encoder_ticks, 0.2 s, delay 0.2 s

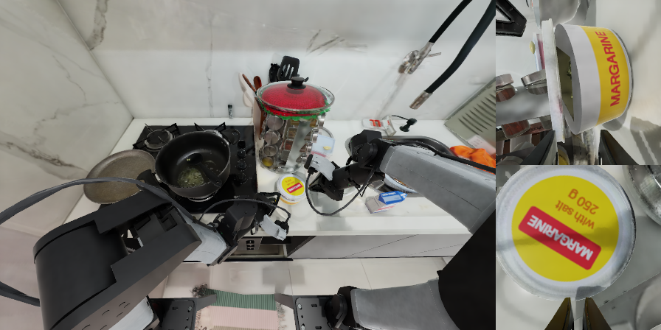R joints -13 94 63 -51 -29 -74, 320 -224 88, 24 44 -87, 88 -47 0, 9. L joints -48 110 30 62 1 91, 294 -102 59, 62 -72 -31, -19 24 -95, 27. Camera 59 -3 554, 60 -2 -80, -1 -100 1
1896,3113,2766,1464,1722,1210,9,1499,3297,2392,2751,2060,3078,27

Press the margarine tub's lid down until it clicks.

1973,3101,2820,1432,1803,1313,0,1498,3107,2379,2548,2064,3081,50
